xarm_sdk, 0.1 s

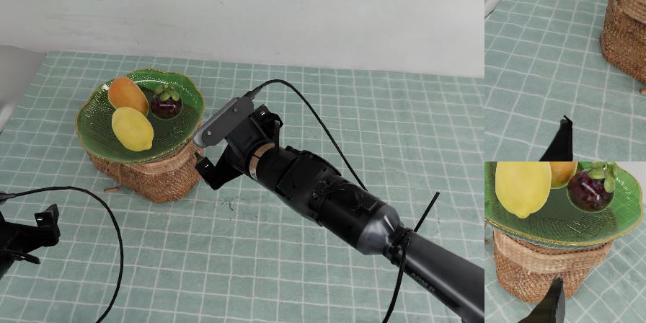R 360 73 254, 65 55 -51, 73 -64 23, 93. L 222 374 193, 79 20 -57, 24 -97 0, 80. Camera -14 3 739, 56 6 -82, 10 -99 0
right.set_servo_cartesian([360.0, 72.8, 253.7, 155.6, -55.7, 69.1])
right.set_gripper_position(795)
left.set_servo_cartesian([221.5, 374.3, 192.8, 179.7, -55.0, 14.3])
left.set_gripper_position(685)

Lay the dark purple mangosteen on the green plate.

right.set_servo_cartesian([351.3, 65.2, 248.1, 155.7, -55.4, 69.3])
right.set_gripper_position(803)
left.set_servo_cartesian([221.5, 374.4, 192.8, 179.9, -55.0, 14.2])
left.set_gripper_position(694)
